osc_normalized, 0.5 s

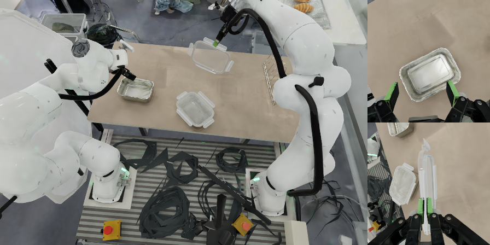R 562 -74 279, -28 44 -85, 86 -27 -42, 3. L 425 348 185, 46 -17 -87, -53 -84 -11, 81. Camera -230 25 991, 45 3 -89, 8 -100 1

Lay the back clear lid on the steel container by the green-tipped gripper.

[-0.124, 0.381, -0.007, 0.048, 0.127, -0.103, 0.99, -0.036, 0.091, 0.065, 0.000, 0.000, 0.000, -1.00]
